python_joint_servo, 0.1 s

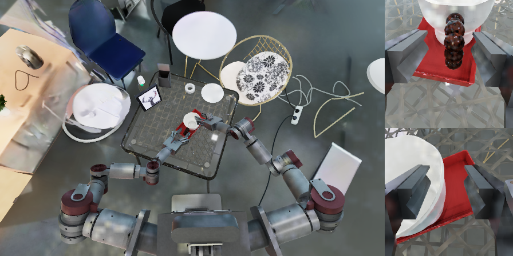R joints 146 -85 -118 -58 31 57 13, 576 -27 85, 58 46 -67, 48 -86 -18, 34. L joints 49 76 -7 -92 12 62 -80, 478 67 78, 70 -42 -57, -52 -86 -1, 43. Camera 35 24 1286, 36 0 -93, -2 -100 -1
right.servo_j([2.547, -1.483, -2.061, -1.008, 0.540, 1.001, 0.233])
right.gripper.move(0.034)
left.servo_j([0.853, 1.331, -0.120, -1.598, 0.218, 1.080, -1.404])
left.gripper.move(0.043)

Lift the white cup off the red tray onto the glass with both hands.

right.servo_j([2.547, -1.484, -2.062, -0.998, 0.547, 0.990, 0.226])
left.servo_j([0.853, 1.334, -0.119, -1.586, 0.219, 1.071, -1.406])
left.gripper.move(0.042)
